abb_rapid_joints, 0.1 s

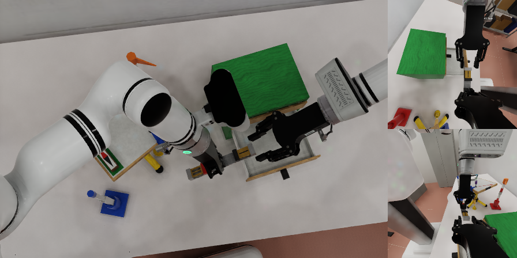R joints 47 74 27 39 -22 84 -113, 306 -148 190, -14 82 -56, 98 5 -17, 37. L joints -84 -99 144 57 -105 -65 31, 299 -66 166, -15 -33 -93, -98 -6 17, 12. Camera 171 13 935, 25 -6 -97, -23 -97 0
T_ROB_R: MoveAbsJ [47.0,74.5,26.8,38.6,-22.1,84.4,-112.7], vmax, fine, tool0;
T_ROB_R: g_MoveTo 37.3;
T_ROB_L: MoveAbsJ [-83.8,-98.9,143.9,56.8,-105.2,-64.7,30.8], vmax, fine, tool0;
T_ROB_L: g_MoveTo 11.9;

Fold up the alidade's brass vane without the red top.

T_ROB_R: MoveAbsJ [45.6,71.0,28.0,39.9,-20.6,87.2,-112.9], vmax, fine, tool0;
T_ROB_R: g_MoveTo 38.4;
T_ROB_L: MoveAbsJ [-80.9,-94.5,142.7,65.7,-105.0,-62.1,27.6], vmax, fine, tool0;
T_ROB_L: g_MoveTo 0.0;
